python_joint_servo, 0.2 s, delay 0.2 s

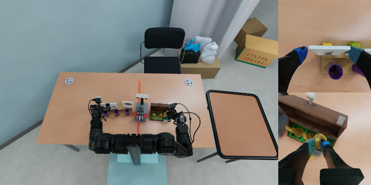R joints 1 37 -3 83 39 22 -42, 320 -243 132, 58 28 -77, 34 -94 -8, 8. L joints -11 -25 -1 71 -25 -2 38, 383 290 123, 70 7 -71, 10 -99 0, 80. Camera -179 -37 1311, 50 2 -87, 1 -100 -1
right.servo_j([0.017, 0.649, -0.054, 1.450, 0.685, 0.393, -0.741])
right.gripper.move(0.008)
left.servo_j([-0.193, -0.442, -0.009, 1.244, -0.428, -0.032, 0.657])
left.gripper.move(0.080)

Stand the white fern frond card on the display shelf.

right.servo_j([-0.093, 0.681, 0.099, 1.543, 0.906, 0.491, -0.696])
right.gripper.move(0.000)
left.servo_j([-0.093, -0.469, -0.067, 1.471, -0.481, 0.004, 0.806])
left.gripper.move(0.064)
